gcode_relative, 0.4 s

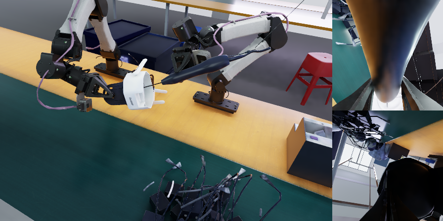R 386 8 182, -13 95 -29, -90 -23 -38, 3. L 240 183 239, 96 16 -25, 29 -31 91, 35. Camera 881 421 580, -75 -32 -58, -44 90 7

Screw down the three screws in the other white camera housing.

T1 G91 G1 X1.2 Y-1.6 Z-1.1 A-0.2 B0.0 C-0.4 S0.0
T2 G91 G1 X-2.6 Y3.8 Z-1.3 A0.0 B0.0 C0.0 S0.0
